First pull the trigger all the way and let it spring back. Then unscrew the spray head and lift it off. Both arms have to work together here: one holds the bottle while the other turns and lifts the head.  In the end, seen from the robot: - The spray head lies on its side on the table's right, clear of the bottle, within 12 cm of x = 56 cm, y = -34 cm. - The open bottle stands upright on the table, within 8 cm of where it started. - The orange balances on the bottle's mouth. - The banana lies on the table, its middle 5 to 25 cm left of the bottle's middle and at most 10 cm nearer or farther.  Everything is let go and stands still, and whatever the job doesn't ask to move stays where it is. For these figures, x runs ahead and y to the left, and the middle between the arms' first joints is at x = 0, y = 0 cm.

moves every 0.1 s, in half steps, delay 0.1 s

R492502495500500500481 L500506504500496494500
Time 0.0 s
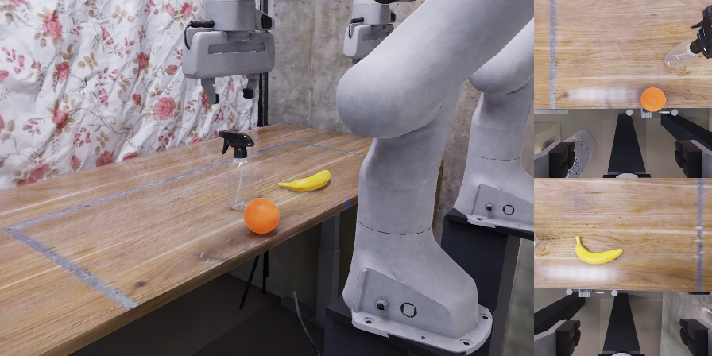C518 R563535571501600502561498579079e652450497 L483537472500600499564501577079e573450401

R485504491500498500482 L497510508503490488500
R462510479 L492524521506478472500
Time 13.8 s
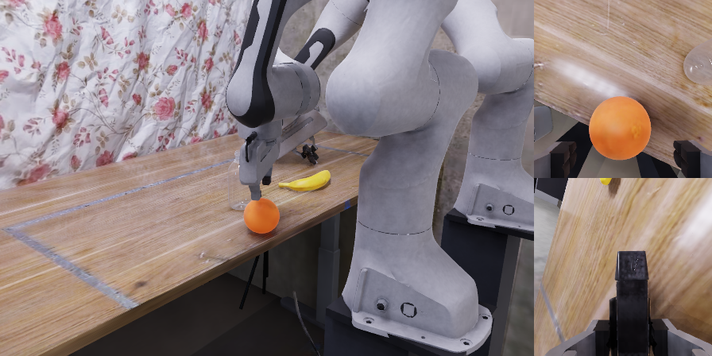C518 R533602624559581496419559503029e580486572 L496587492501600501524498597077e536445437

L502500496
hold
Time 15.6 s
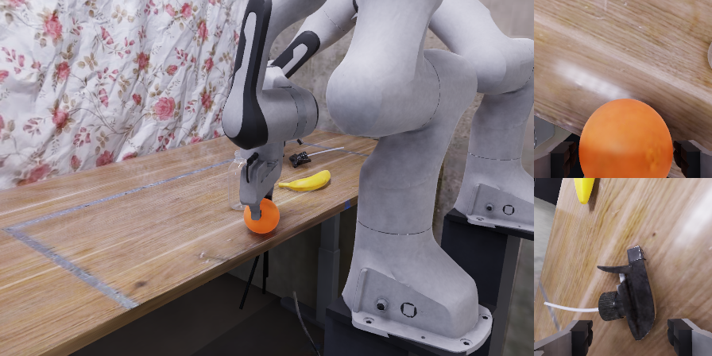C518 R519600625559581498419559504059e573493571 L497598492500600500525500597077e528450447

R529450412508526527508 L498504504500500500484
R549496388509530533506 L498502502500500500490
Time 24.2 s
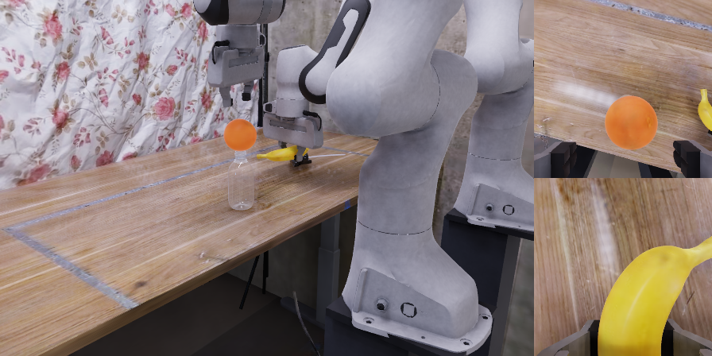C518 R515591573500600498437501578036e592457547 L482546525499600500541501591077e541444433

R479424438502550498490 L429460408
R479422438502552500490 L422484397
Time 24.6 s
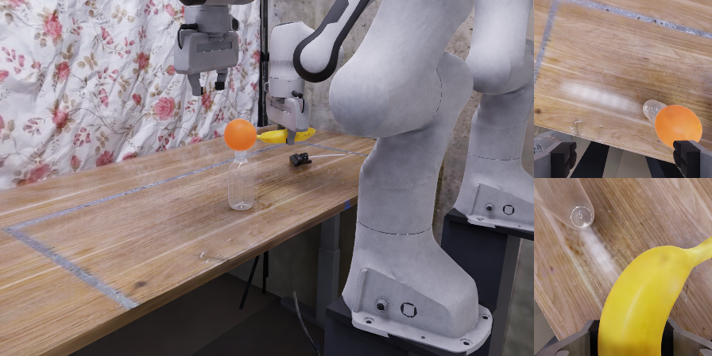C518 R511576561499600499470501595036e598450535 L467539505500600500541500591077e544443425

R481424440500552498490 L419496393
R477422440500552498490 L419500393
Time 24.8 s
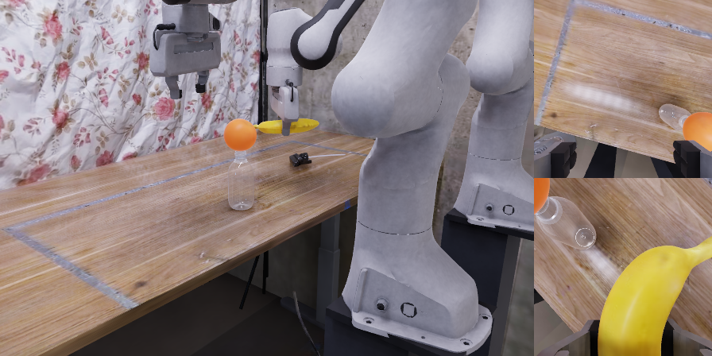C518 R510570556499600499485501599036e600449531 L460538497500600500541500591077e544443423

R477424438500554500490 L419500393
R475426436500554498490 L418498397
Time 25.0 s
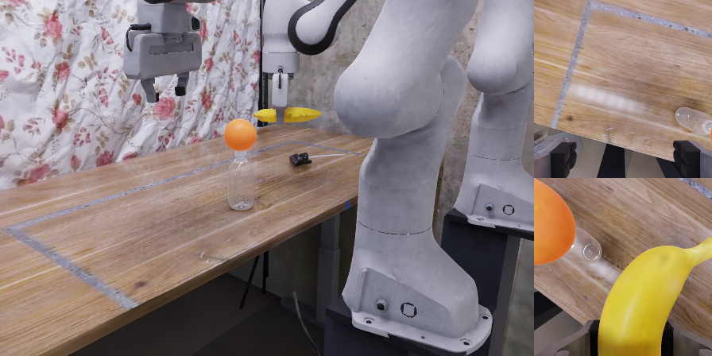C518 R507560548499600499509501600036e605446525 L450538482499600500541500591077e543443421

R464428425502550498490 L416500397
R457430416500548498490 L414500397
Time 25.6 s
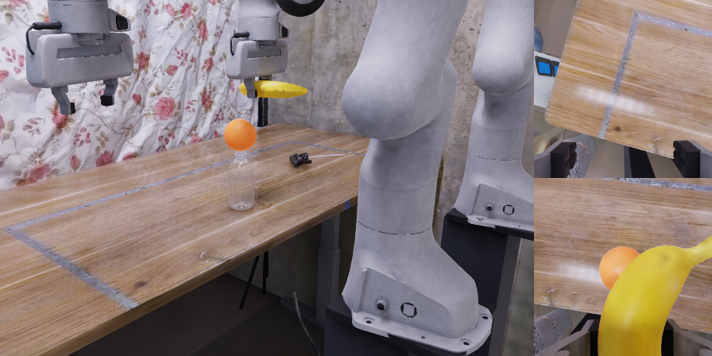C518 R492542522499600499550501586036e604447520 L424537448499600500541500591077e534444422

R415530417 L456500450
R416538419 L470500469
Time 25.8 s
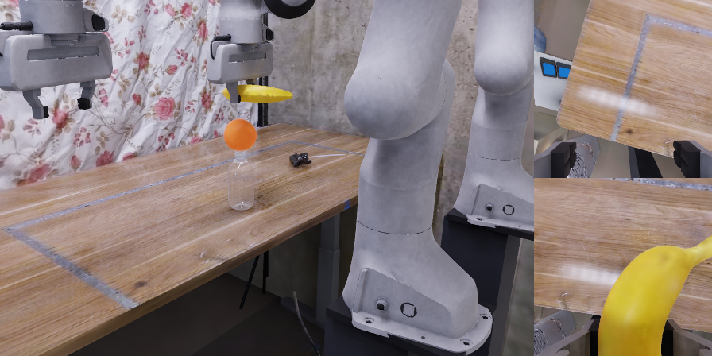C518 R484544512500600500551501586036e595450523 L418537441499600500541500591077e530445423

R418552425 L489500491
R418560427 L496502498
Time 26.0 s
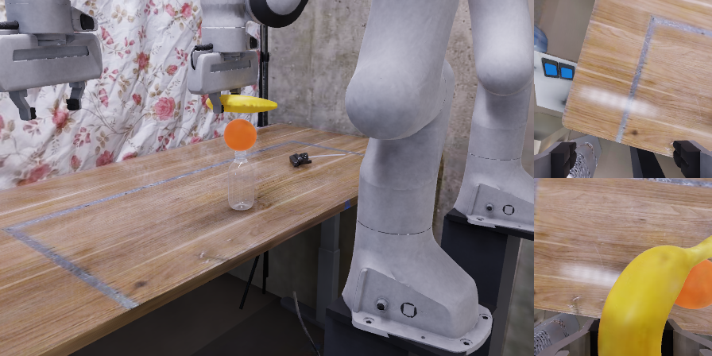C518 R476549503500600499551501586036e586455525 L416537439499600500541500591077e528445423

R421570435
R421574437
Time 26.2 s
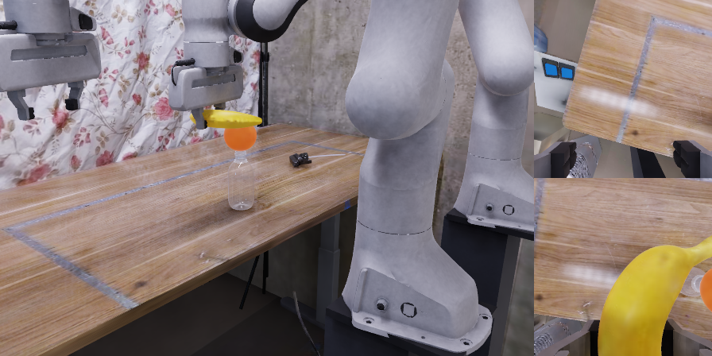C518 R468555496500600499551501586036e576461525 L416537438499600500541500591077e528445423

R439578455
R456582470
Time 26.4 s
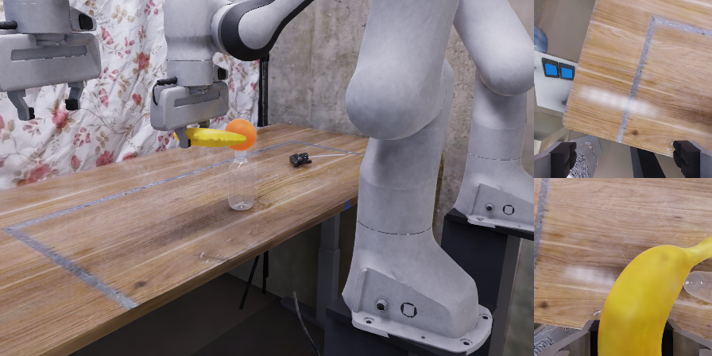C518 R461563489500600499551500586036e568469524 L416537438499600500541500591077e528445423

R477582492
R484582499
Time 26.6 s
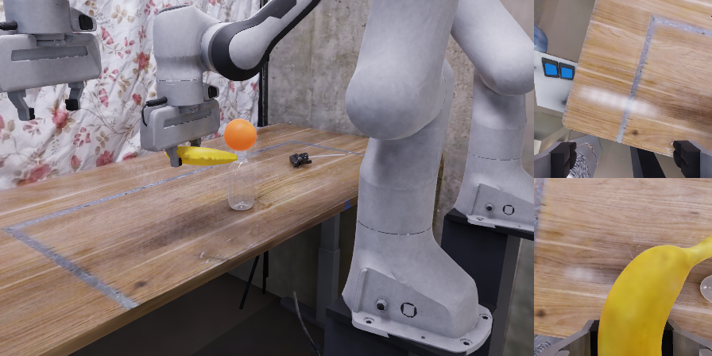C518 R458572487501600500551500586036e562475523 L416537438499600500541500591077e528445423

R490582501
R492582501
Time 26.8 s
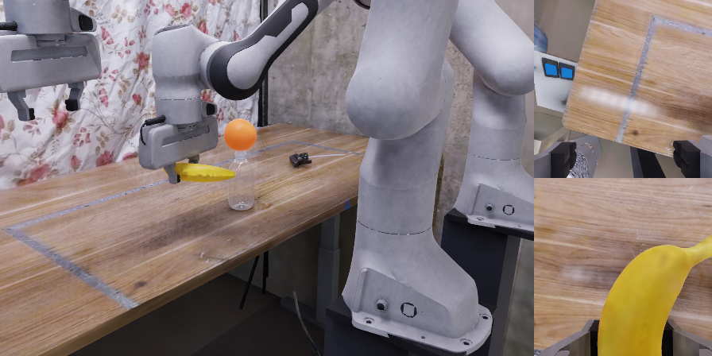C518 R457580487501600500551500586036e559479522 L416537438499600500541500591077e528445424

R492584501
R490584501
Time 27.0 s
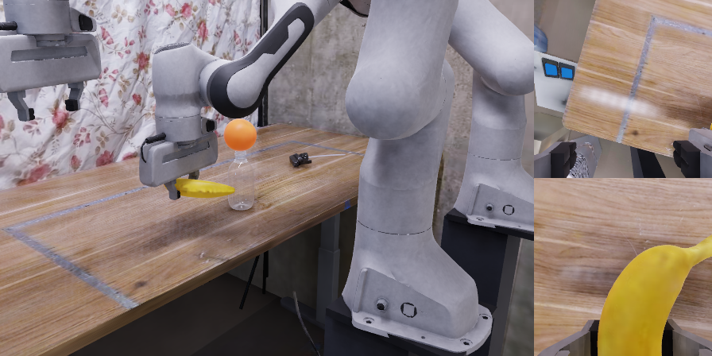C518 R457589487501600500551500586035e556484522 L416537438499600500541500591077e528445424

R490576501
R492568501
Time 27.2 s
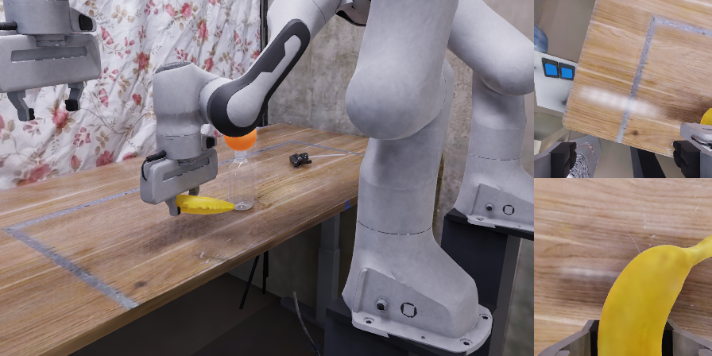C518 R456597487501600500551500586035e554488521 L416537438499600500541500591077e528445424

R496552502
R496542502
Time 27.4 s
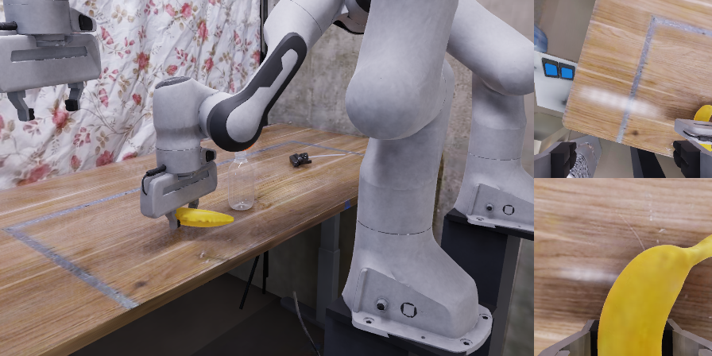C518 R456604487501600500551500586035e552492521 L416537438499600500541500591077e528445424

R496528500
R496518500
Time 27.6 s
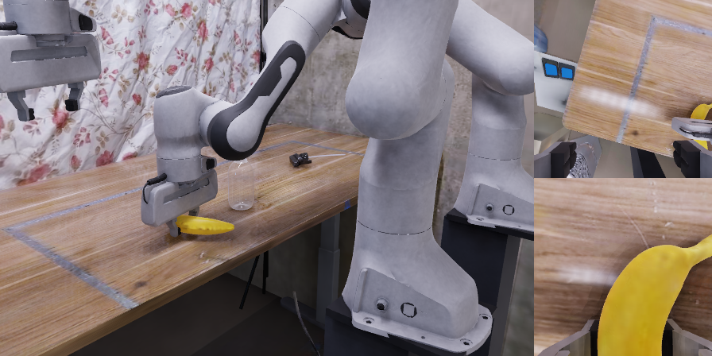C518 R456608487501600500551500586035e551495521 L416537438499600500541500591077e528445424

R498508500502500500521
R498504500500500500521
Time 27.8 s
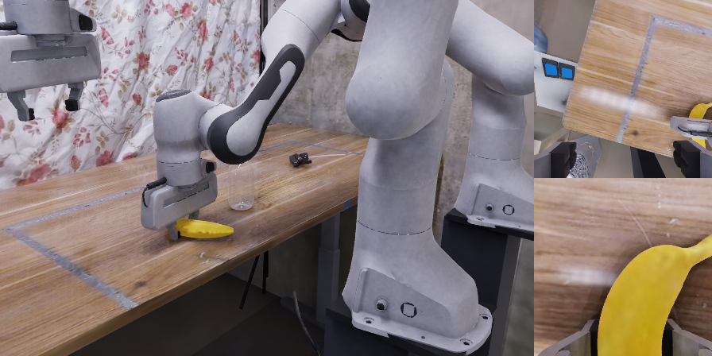C518 R455609487501600500551500586037e551496520 L416537438499600500541500591077e528445424

R498504500500500500517
R498504500
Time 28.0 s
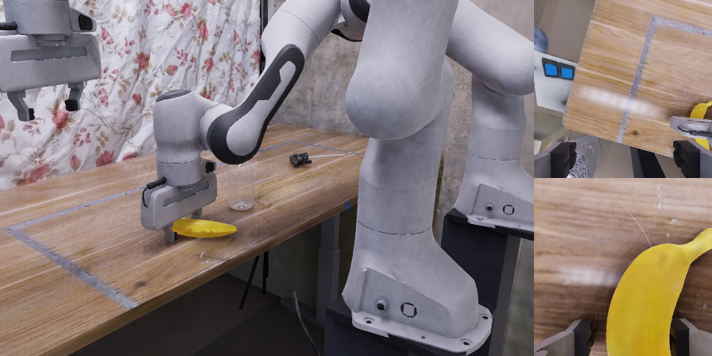C518 R455609487501600500551500586056e550496520 L416537438499600500541500591077e528445424

hold
hold
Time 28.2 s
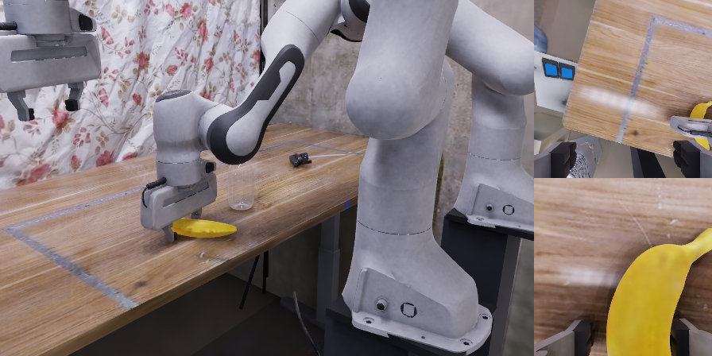C518 R455609487500600500551500586056e550496520 L416537438499600500541500591077e528445424

R500488500502500500522
R500472500502500500522
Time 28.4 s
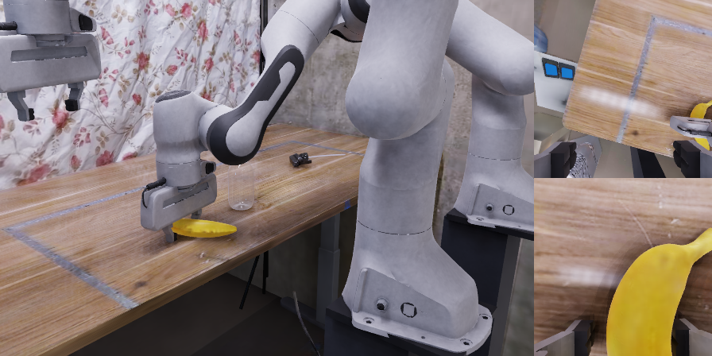C518 R455609487500600500551500586061e550496520 L416537438499600500541500591077e528445424

R502432500502500500512
R504404500
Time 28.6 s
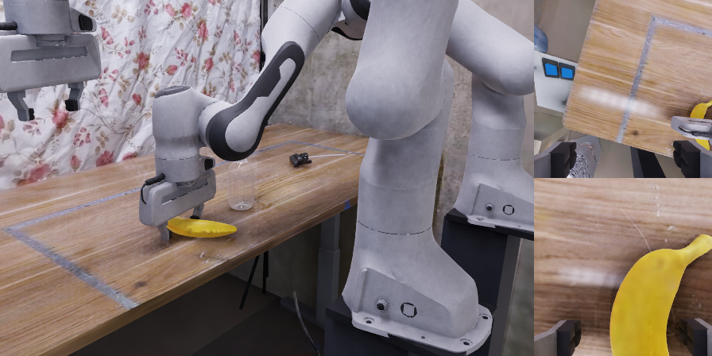C518 R455605487500600500551500586078e551493520 L416537438499600500541500591077e528445424

R506390502
R506396502
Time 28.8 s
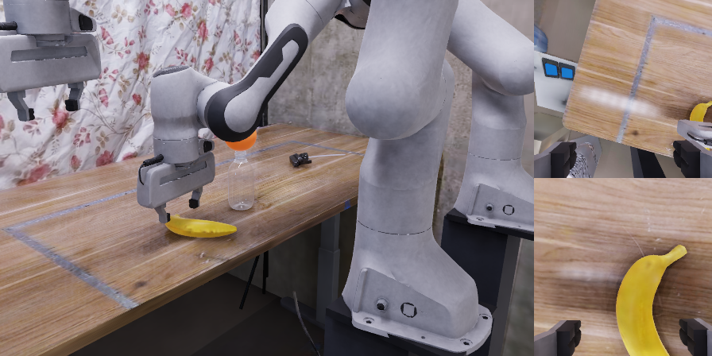C518 R455594487500600500551500586078e554487520 L416537438499600500541500591077e528445424

R504432500
R504458500
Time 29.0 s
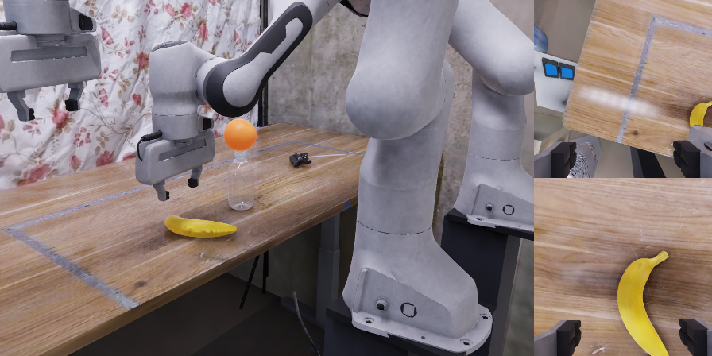C518 R455584487500600500551500586078e557482521 L416537438499600500541500591077e528445424

R504488502
hold
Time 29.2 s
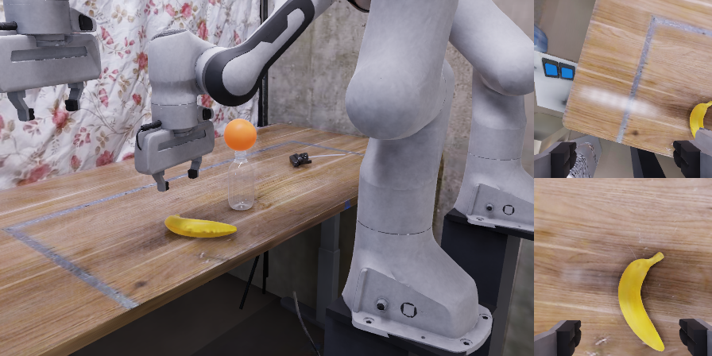C518 R455581487500600500551500586078e558480521 L416537438499600500541500591077e528445424

hold
hold
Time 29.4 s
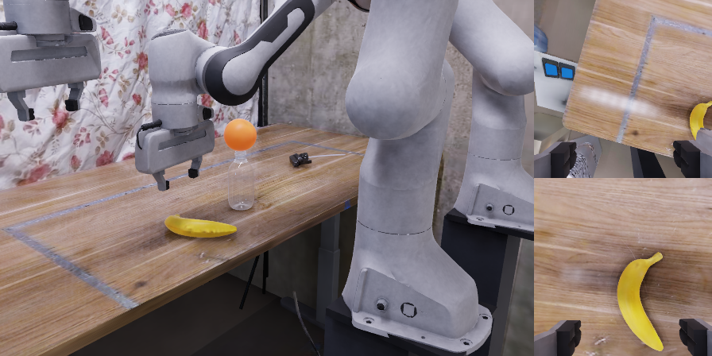C518 R455581487500600500551500586078e558480521 L416537438499600500541500591077e528445424

hold
hold
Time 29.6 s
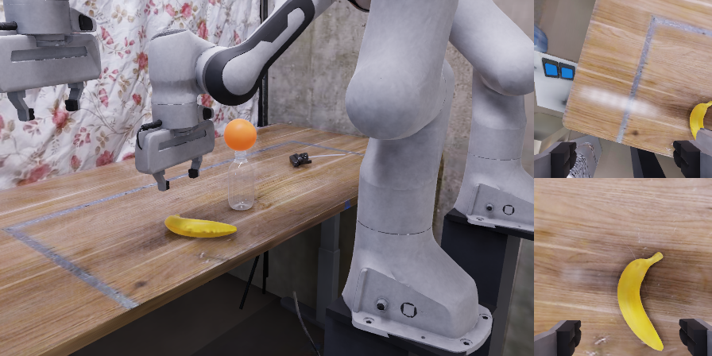C518 R455581487500600500551500586078e558480521 L416537438499600500541500591077e528445424

hold
hold
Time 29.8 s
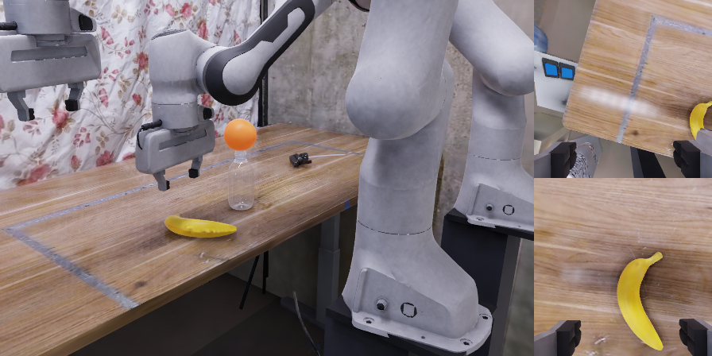C518 R455580487500600500551499586078e558480521 L416537438499600500541500591077e528445424

hold
hold
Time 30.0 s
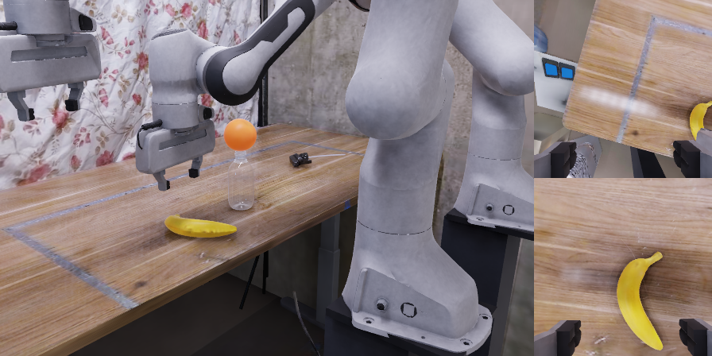C518 R455580487500600500551499586078e559480521 L416537438499600500541500591077e528445424

hold
hold
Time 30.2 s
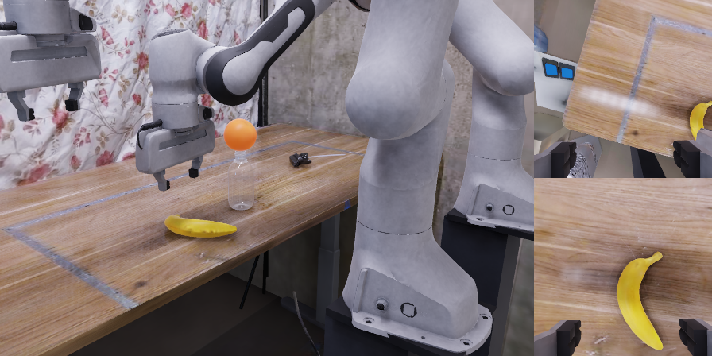C518 R455580487500600500551500586078e559480521 L416537438499600500541500591077e528445424

hold
hold
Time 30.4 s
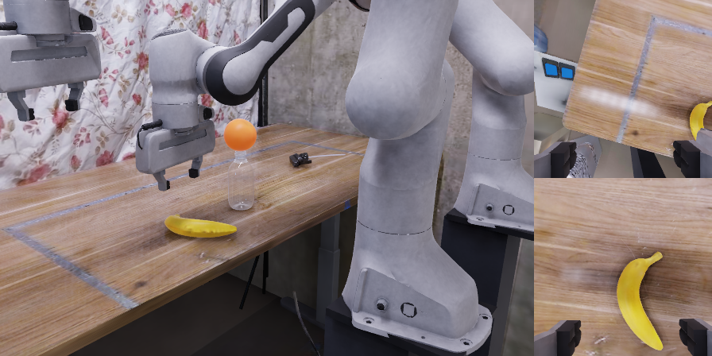C518 R455580487500600500551500586078e559480521 L416537438499600500541500591077e528445424

hold
hold
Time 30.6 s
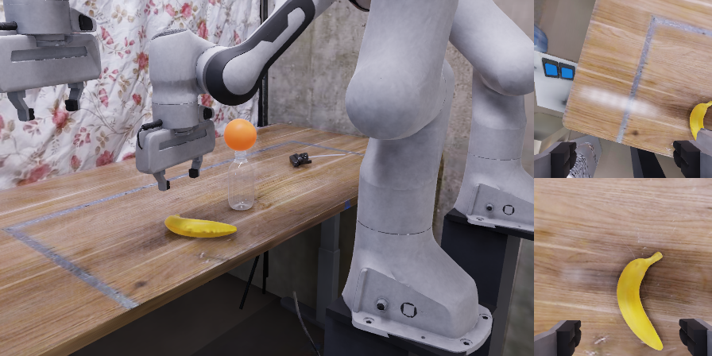C518 R455580487500600500551500586078e559480521 L416537438499600500541500591077e528445424

done
